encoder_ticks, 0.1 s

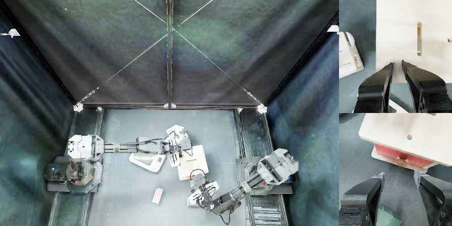R joints 33 6 32 -44 68 117, -51 -141 98, 60 25 -76, 47 -88 8, 43. L joints 9 19 3 5 35 -9, 89 -63 122, 11 -52 -85, -97 -24 2, 10. Camera -234 -5 1252, 45 0 -89, 1 -100 0
2418,2116,2409,1551,2821,3378,43,2147,2266,2087,2100,2448,1944,10

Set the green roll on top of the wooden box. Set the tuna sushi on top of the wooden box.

2440,2014,2434,1592,2750,3161,60,2033,2206,2125,2268,2530,1594,51
